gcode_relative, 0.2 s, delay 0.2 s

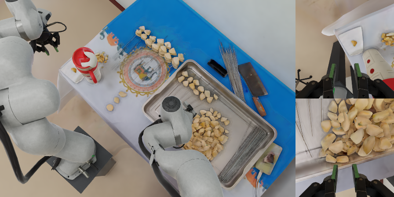R 351 14 92, -4 -15 -99, -24 -96 15, 33. L 268 690 197, -8 -16 -98, 89 -46 0, 41. Camera 133 -17 1363, 20 17 -97, 64 -77 0

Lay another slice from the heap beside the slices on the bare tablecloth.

T1 G91 G1 X3.0 Y-10.7 Z-0.9 A-0.3 B0.0 C-0.4 S32.9
T2 G91 G1 X0.0 Y0.0 Z0.0 A0.0 B0.0 C0.0 S40.8
